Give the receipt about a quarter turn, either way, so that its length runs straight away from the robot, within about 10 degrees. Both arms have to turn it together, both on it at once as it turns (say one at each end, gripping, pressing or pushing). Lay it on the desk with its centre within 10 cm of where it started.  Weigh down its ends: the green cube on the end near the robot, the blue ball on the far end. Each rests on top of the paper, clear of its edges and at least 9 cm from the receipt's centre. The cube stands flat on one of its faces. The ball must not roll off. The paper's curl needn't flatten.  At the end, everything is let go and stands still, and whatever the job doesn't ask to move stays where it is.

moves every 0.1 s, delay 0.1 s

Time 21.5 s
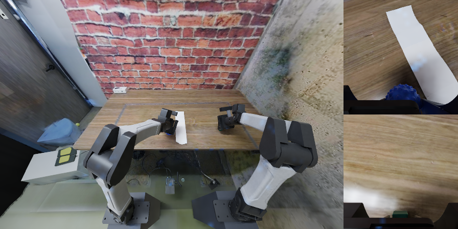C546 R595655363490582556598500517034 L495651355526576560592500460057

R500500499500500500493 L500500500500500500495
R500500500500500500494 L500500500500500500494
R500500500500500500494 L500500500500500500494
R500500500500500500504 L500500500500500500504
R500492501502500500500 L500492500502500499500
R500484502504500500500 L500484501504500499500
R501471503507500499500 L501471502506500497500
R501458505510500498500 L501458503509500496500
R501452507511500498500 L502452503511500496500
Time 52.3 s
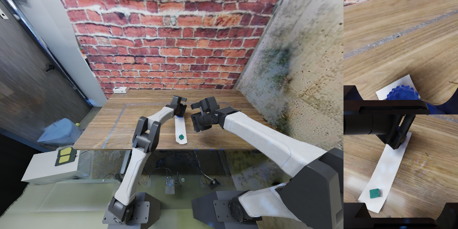C546 R540626340481582554594499534041 L517651399535562570590501455052

hold
hold
L500499500500500499514
L500499500500500499507
hold
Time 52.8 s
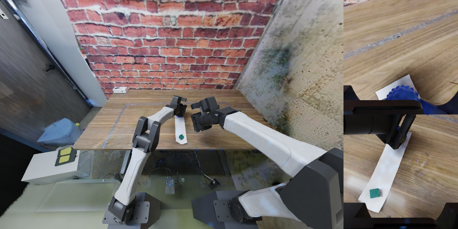C546 R540626340481582554594499534041 L516651399535562570590501456061

L501500500500499500495
hold
L502499499
hold
L502499499501500500514
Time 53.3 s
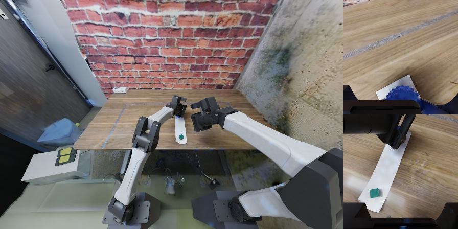C546 R540626340481582554594499534041 L516651399535562570590500456059

L502499499501500500514
L501500499500500500507
L500501498
hold
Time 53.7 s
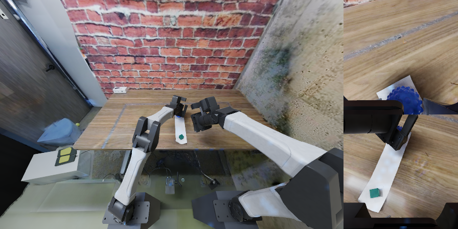C546 R540626340481582554594499534041 L516650400534561571590501456075

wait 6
L498494495501500499500
L497487492
L495469487504500498500
L495443487509500496500
L488426480511499495500
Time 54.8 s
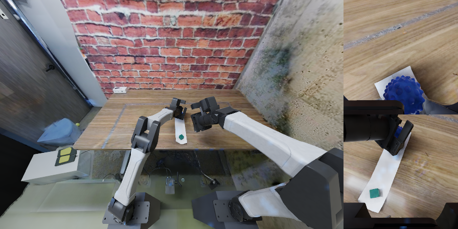C546 R540626340481582554594499534041 L514654395533564569590501456074

L483419476511499495500
L471425467507497497500
L461434463503496498500
L456448464499494500500
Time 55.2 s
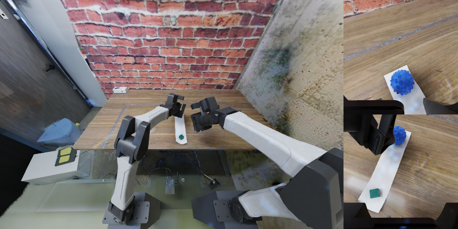C546 R540626340481582554594499534041 L509634385535559573590501457074

L457458467498494500500
L469468476499496500500
L478475481
L488482489
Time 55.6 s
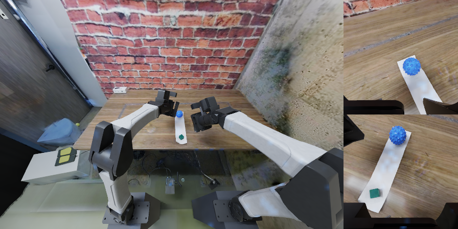C546 R540626340481582554594499534041 L496624375530562572592501462074

L493487493
L496489496
L496488497
L496488498
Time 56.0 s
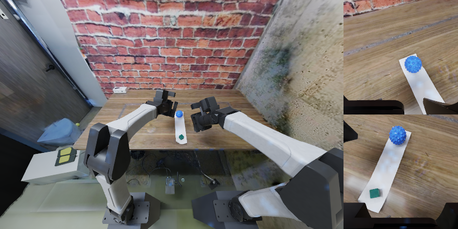C546 R540626340481582554594499534041 L495623374529563572593501462074

L497488499
L498491499
L500496499
hold
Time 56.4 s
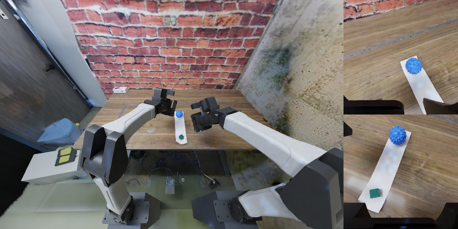C546 R540626340481582554594499534041 L494619373529561574593501463074

L500502499
L500502500
hold
hold
